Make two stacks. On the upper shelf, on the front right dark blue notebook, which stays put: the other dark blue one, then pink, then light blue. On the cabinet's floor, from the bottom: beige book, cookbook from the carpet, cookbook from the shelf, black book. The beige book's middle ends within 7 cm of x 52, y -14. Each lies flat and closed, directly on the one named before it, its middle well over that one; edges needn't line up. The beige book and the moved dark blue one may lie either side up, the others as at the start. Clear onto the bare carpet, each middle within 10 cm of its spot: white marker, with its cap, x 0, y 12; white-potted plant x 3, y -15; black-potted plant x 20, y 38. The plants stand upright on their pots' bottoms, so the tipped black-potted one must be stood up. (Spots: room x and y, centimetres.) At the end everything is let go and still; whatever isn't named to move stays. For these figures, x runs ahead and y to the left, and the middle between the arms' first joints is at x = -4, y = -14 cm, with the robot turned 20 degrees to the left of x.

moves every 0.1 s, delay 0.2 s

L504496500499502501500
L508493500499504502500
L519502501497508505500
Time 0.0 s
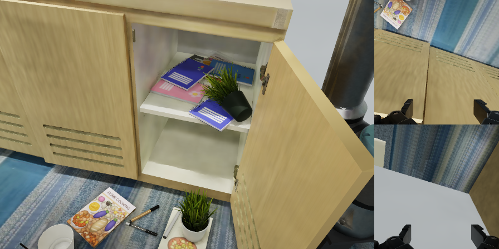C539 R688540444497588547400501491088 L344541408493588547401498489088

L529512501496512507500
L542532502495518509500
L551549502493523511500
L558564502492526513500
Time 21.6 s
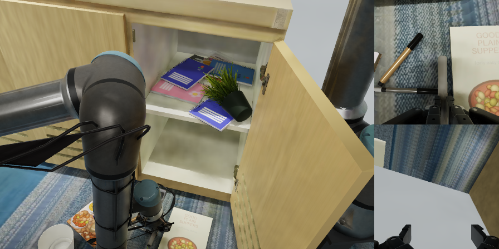C539 R688540444497588547400501491088 L479740373505598517596500473012

L417502435500481500490
L419500437500481500490
L428507445500483500490
L437513453500485500490
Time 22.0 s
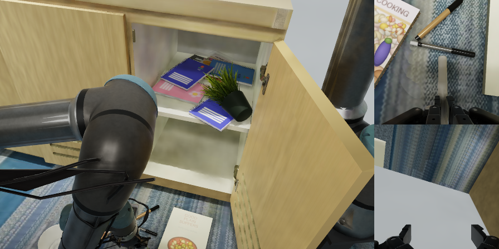C539 R688540444497588547400501491088 L461741359502599517599500487012

L453523465500489500490
L465531475500492500490
L478530484500495500490
L487526491
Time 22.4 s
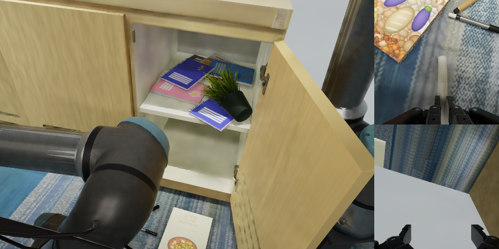C539 R688540444497588547400501491088 L446744347500599517600500499012

L493518495
L497511498
L499506499
L500503499
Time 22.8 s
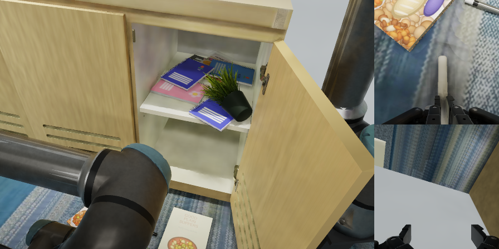C539 R688540444497588547400501491088 L442750344500599517600500503012

hold
hold
hold
hold
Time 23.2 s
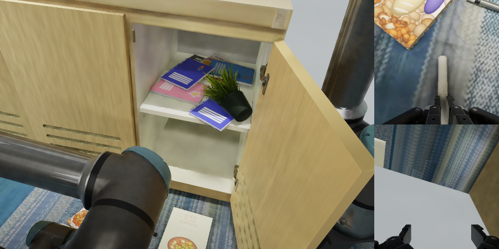C539 R688540444497588547400501491088 L442751344500599517600500503012

L499500500500500500514
L499500500500500500515
L500500500500500500515
L500500500500500500515
L500500500500500500513
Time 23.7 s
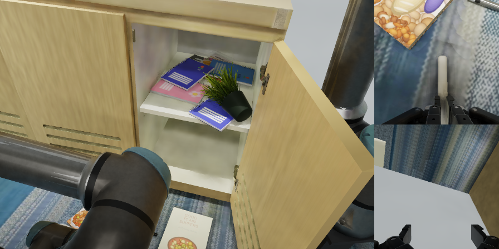C539 R688540444497588547400501491088 L442751344500599517600500503013

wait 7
L504488502500502501500
L509476503500504501500
L525466512498509502500
L540460520497514503500
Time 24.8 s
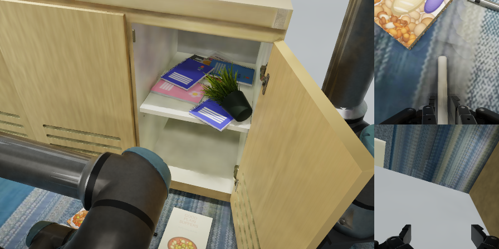C539 R688540444497588547400501491088 L442751344500599517600500502026

L557461531496520504500
L570463538495525504500
L582469540496530505500
L590473539497534505500
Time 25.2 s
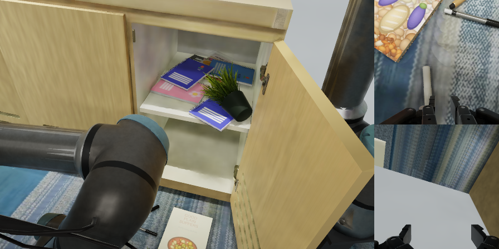C539 R688540444497588547400501491088 L452742349499599515599503489026

L596479531500537506500
L600483524503540507500
L598488512507541508500
L595491503510542510500
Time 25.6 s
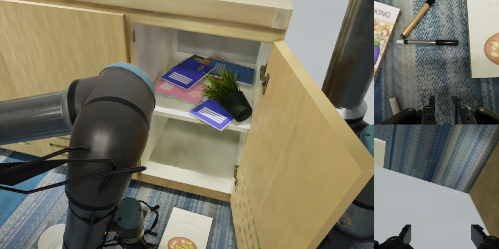C539 R688540444497588547400501491088 L470737356498599513594506465026

L585494493514541511500
L576495485516541512500
L564496478519539514500
L555497472521538515500
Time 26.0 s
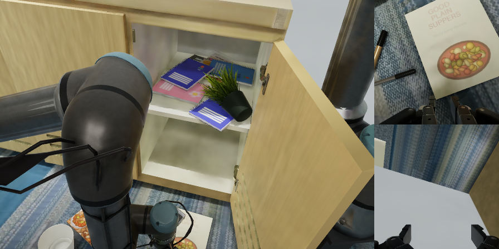C539 R688540444497588547400501491088 L495735358496597523572519434026

L544499468523537516500
L537499465524536517500
L533503466525535518500
L530507468525533519500
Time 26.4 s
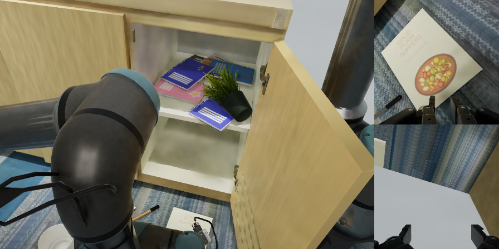C539 R688540444497588547400501491088 L507734352494592539549537421026

L528517478523529517500
L526525488520525516500
L522530500515518512500
L517532509510512508500
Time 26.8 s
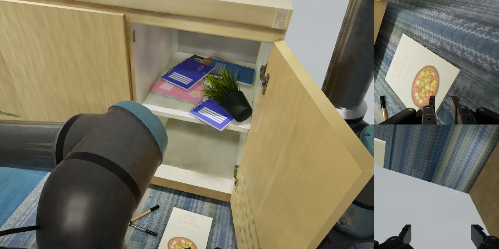C539 R688540444497588547400501491088 L514736345495581558519558421026

L512525510506507505500
L507517508504504503500
L503510506502502502500
L501505503
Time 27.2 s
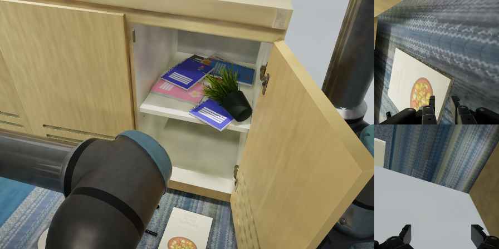C539 R688540444497588547400501491088 L519743345496575567505567426026

L501502502
hold
hold
hold
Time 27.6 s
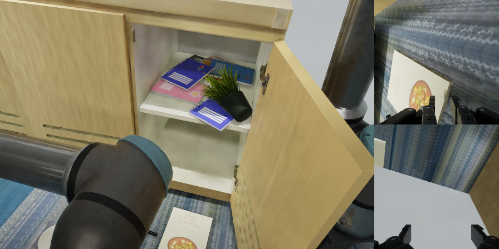C539 R688540444497588547400501491088 L519745346496574568503568426026

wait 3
L500501500
L500501501
L500502502
L500503502
L501503502
L501503502
L501503502
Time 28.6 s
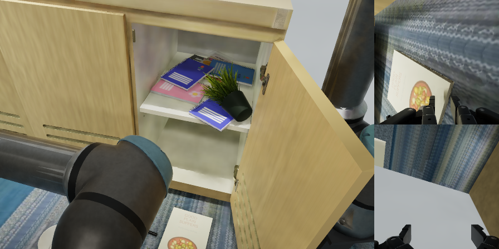C539 R688540444497588547400501491088 L519746347496574568503568427026

L501503503
L501504503
L501504503
L501504502
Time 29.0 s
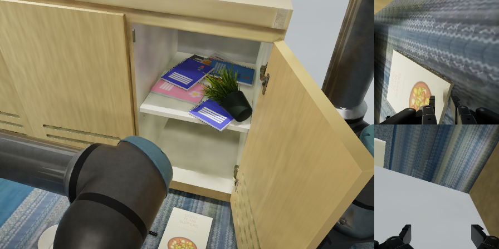C539 R688540444497588547400501491088 L520746347496574568503568427026

L501504502
L501504502
L501504502
L501503501
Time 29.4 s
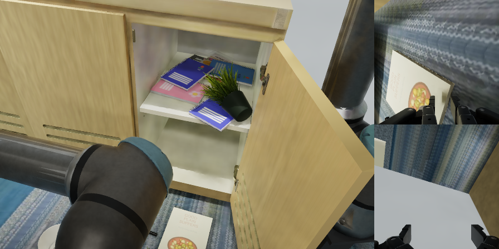C539 R688540444497588547400501491088 L520747348496574568503568427026

L501504501
L501504501
L501504501
L501504501
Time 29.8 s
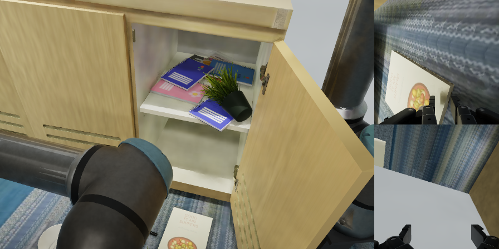C539 R688540444497588547400501491088 L520748348496574568503568427026

L501504501
L501503500
L500503500
L500503500
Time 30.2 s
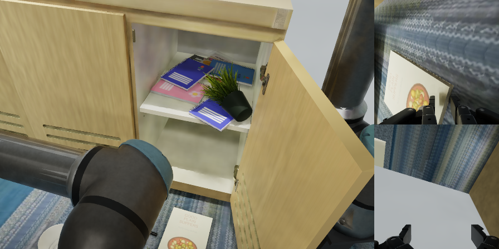C539 R688540444497588547400501491088 L520749349496574568503568427026

L500503500
L500503500
L501503500
L501503500
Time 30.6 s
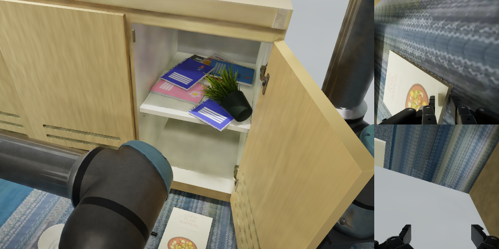C539 R688540444497588547400501491088 L520749349496574568503568427026

L501503500
L500503500
L500503500
L500503500
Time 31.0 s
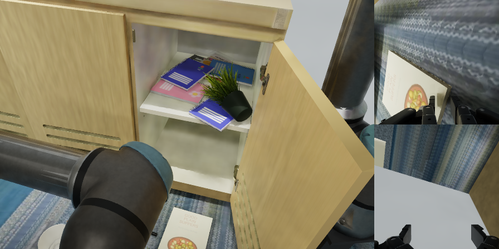C539 R688540444497588547400501491088 L520750349496574568503568427026

L500503500
L500503500
L500500500
hold
L499499500
L499498500
L499497500
L499496499
L500496499
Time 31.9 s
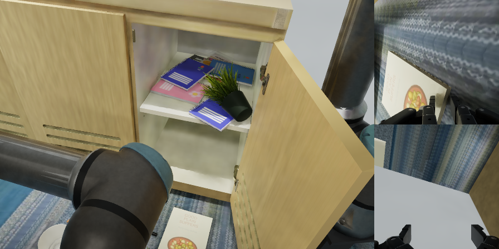C539 R688540444497588547400501491088 L520751349496573568503568427026

L501497499
L501497499
L501498499
L501498499
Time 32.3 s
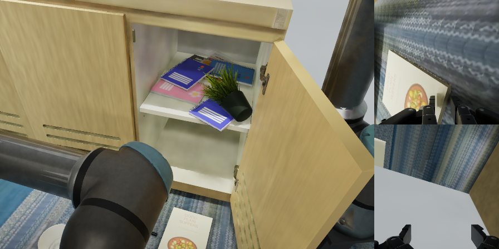C539 R688540444497588547400501491088 L520750349496573568503568427026

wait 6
L501502502
L501504503
L501504504
L501504505
L500503506
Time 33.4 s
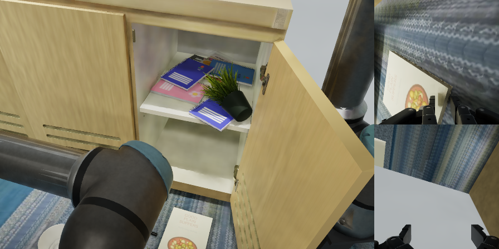C539 R688540444497588547400501491088 L520749349496574568503568426026

L501502506
L501502506
L501502506
L500501506
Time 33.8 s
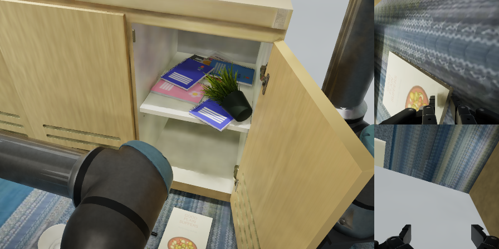C539 R688540444497588547400501491088 L521750350496574568503568426026

L500500506
L500500506
L500499505
L500499505
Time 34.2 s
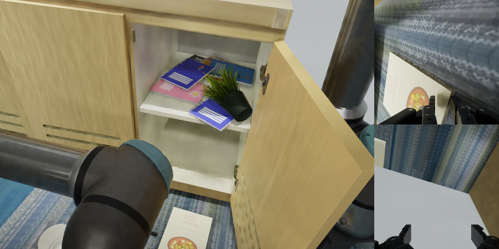C539 R688540444497588547400501491088 L521750351496574568503568426026

L500498505
L501498505
L501497505
L502497505
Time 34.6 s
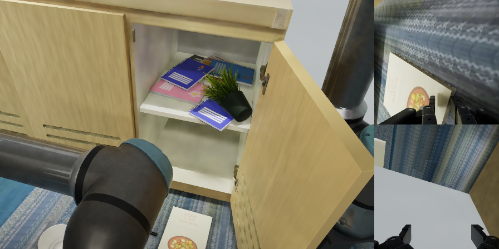C539 R688540444497588547400501491088 L521750352496574568503568426026

L502497504
L502497504
L501497504
L501497504
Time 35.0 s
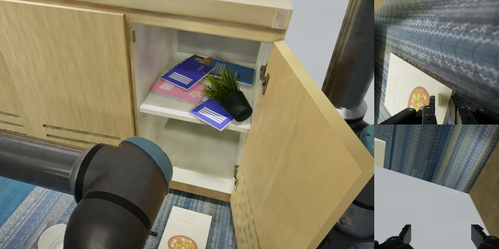C539 R688540444497588547400501491088 L521749353496574568503568426026

L501497505
L501497505
L502497505
L501497504
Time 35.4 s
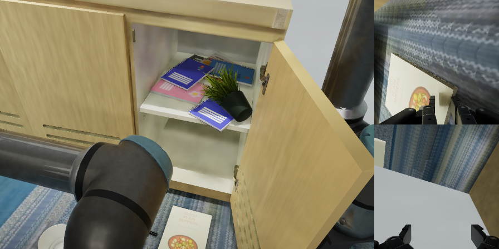C539 R688540444497588547400501491088 L521749353496574568503568426026

L501498503
L500499499
L499500496
L499503496
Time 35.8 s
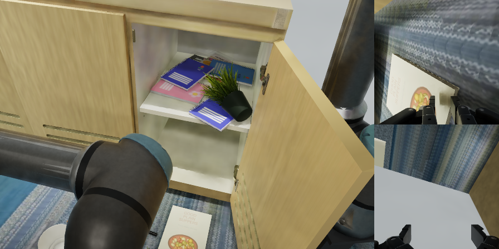C539 R688540444497588547400501491088 L522748354496574568503568426026

L499506496
L500507499
L500507502
L500506504
L500503506
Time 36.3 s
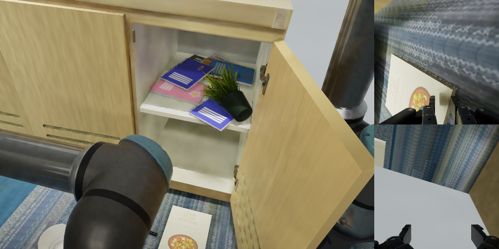C539 R688540444497588547400501491088 L522749353496574568503568426026

L500500506
L501498506
L501495506
L501492506
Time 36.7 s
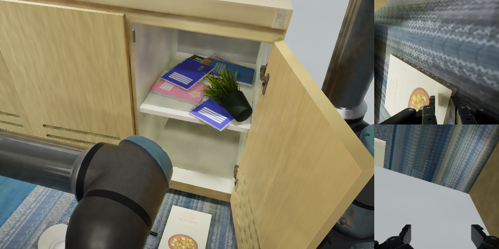C539 R688540444497588547400501491088 L522749354496574568503568426026

L501488505
L501486504
L501487503
L501491502
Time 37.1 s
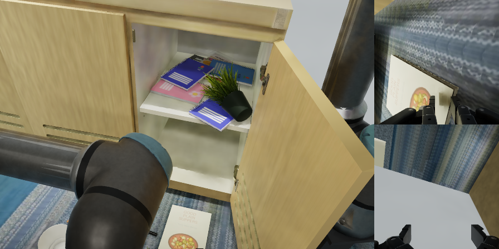C539 R688540444497588547400501491088 L522748355496574568503568426026

L501494502
L500497502
L500498501
hold
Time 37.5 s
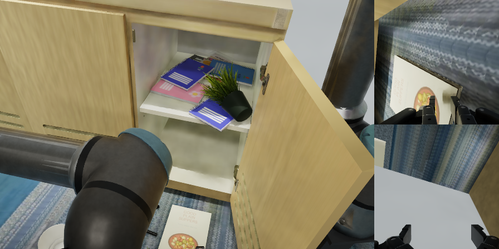C539 R688540444497588547400501491088 L522745355496574568503568426026

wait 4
L500501498
L499501495
L499505494
L498509494
L498509495
L498512497
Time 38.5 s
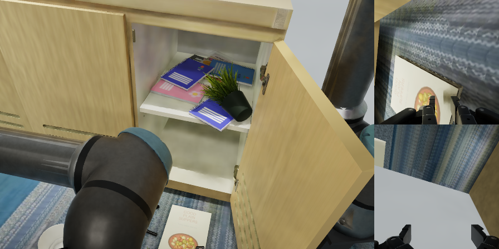C539 R688540444497588547400501491088 L522745355496574568503568427026

L498514499
L498512499
L499511500
L499509501
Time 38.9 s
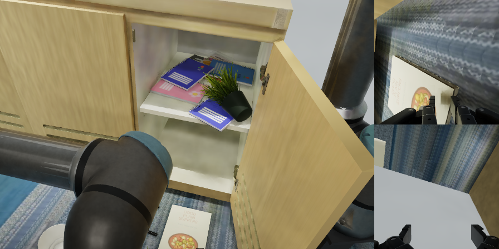C539 R688540444497588547400501491088 L522747354496574568503568427026

L499507502
L499505503
L499504504
L499502504
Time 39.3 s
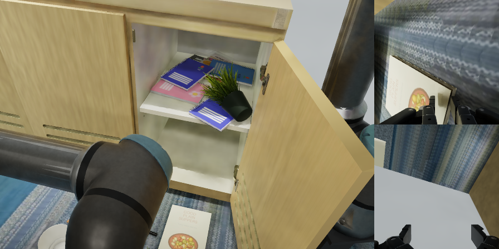C539 R688540444497588547400501491088 L522749354496574568503568427026

L499501504
L500500504
L499500504
L500499504
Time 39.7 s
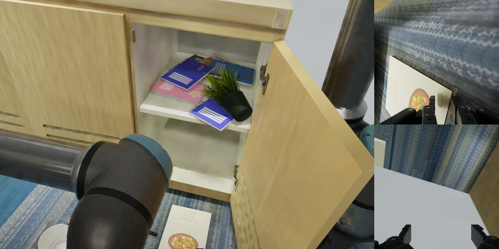C539 R688540444497588547400501491088 L523749355496574568503568427026

L500498504
L500498504
L501497504
L501496504
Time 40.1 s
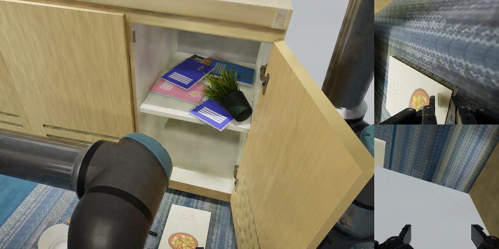C539 R688540444497588547400501491088 L522749356496574568503568426026

L501496504
L501495504
L501494504
L500493504
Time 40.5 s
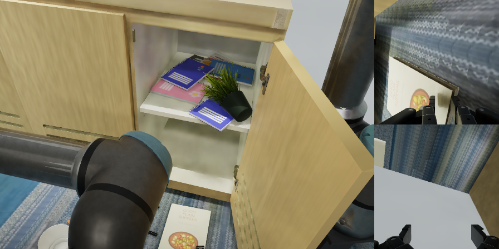C539 R688540444497588547400501491088 L523748357496574568503568426026

L500492503
L500491503
L500493502
L500495501
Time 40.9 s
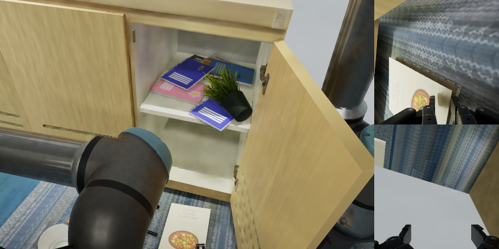C539 R688540444497588547400501491088 L523746358496574568503568426026

L500497500
hold
hold
hold
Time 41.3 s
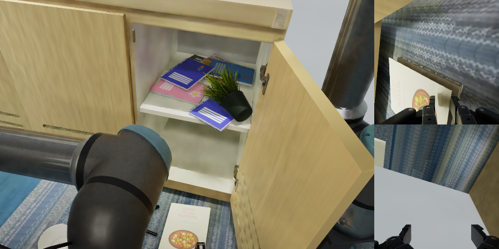C539 R688540444497588547400501491088 L523745359496574568503568426026

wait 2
L500501499501499500500
L500501497502498500500
L500503497503498500500
L500506498504497500500
L498510499504497500500
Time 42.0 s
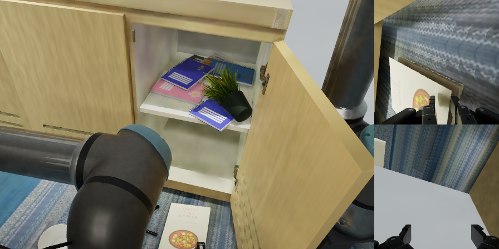C539 R688540444497588547400501491088 L523744358496573568504568427026

L498512500504497500500
L499509502504497500500
L499506505504497501500
L500503507504497501500
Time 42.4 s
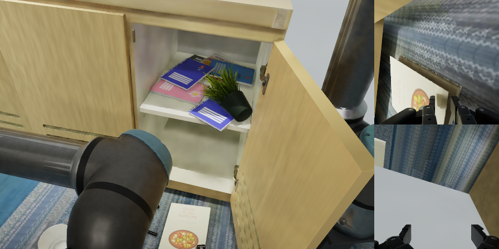C539 R688540444497588547400501491088 L523746358494571570506571429026

L500502509504497501500
L500501510504497500500
L500500511504497500500
L499497508505496500500
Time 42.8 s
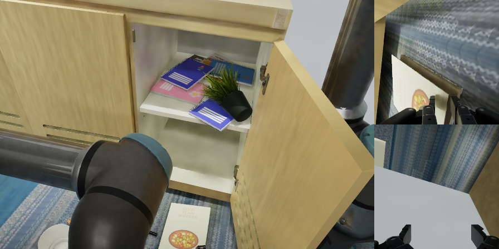C539 R688540444497588547400501491088 L523746359492568572507573432026

L498495504506496499500
L496491502509492497500
L494487501513489495500
L492483500517485493500
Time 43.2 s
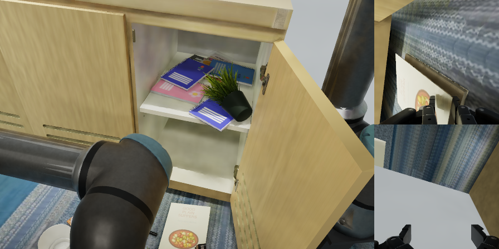C539 R688540444497588547400501491088 L523745361490565575510576436026

L491479500521483491500
L489477500523481490500
L488477499525480490500
L487477499525480489500
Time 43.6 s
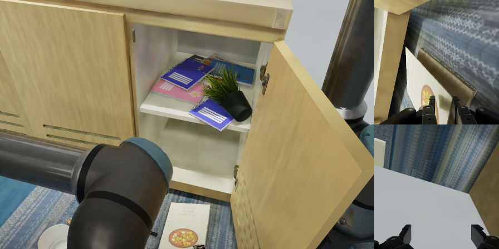C539 R688540444497588547400501491088 L522741361484556581521582447026

L486477499525480489500
L486478499524481490500
L486480500522482491500
L490490502517487493500
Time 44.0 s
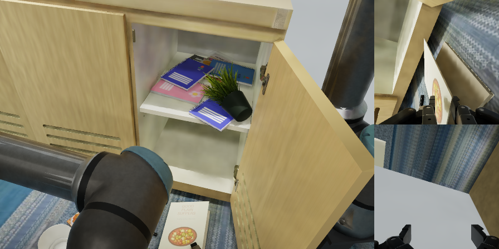C539 R688540444497588547400501491088 L519736361474540588536588470026

L493500505511491496500
L495509512507495498500
L495515517503497499500
L495516520
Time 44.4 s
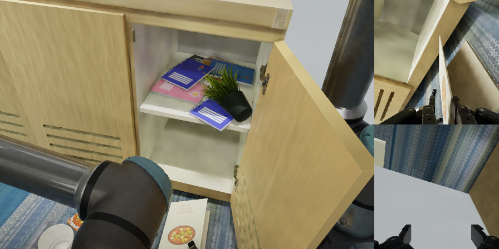C539 R688540444497588547400501491088 L517732361466529589544589488026

L494515521
L495512517
L496508512
L497506507
